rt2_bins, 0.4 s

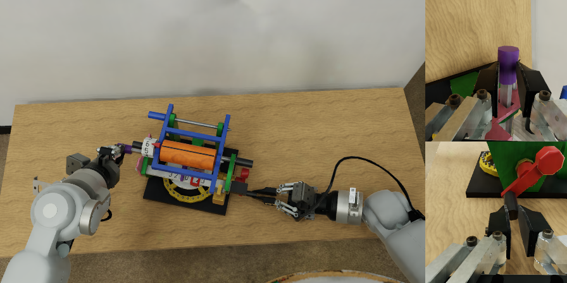R 414 -79 247, 26 93 -26, 96 -27 2, 14. L 512 230 338, 68 -17 -71, 69 -18 70, 19. Camera 129 45 1214, 41 -3 -91, -6 -100 0

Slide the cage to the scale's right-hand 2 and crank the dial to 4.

0 128 128 128 128 128 128 255 128 128 128 128 128 128 255
